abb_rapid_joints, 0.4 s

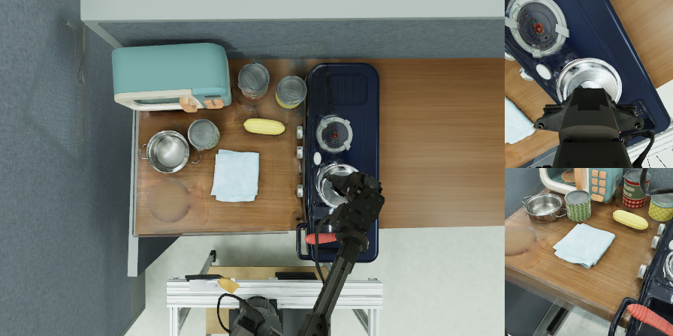R joints -34 16 12 5 62 0, 291 -181 82, 1 0 -100, -59 -81 0, 17. Camera 348 -10 748, -2 2 -100, -2 -100 -2
MoveAbsJ [-33.9,15.7,11.5,4.5,61.8,-0.1], vmax, fine, tool0;
g_MoveTo 16.5;

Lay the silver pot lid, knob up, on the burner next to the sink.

MoveAbsJ [-33.5,16.5,12.2,4.6,60.2,0.2], vmax, fine, tool0;
g_MoveTo 1.8;
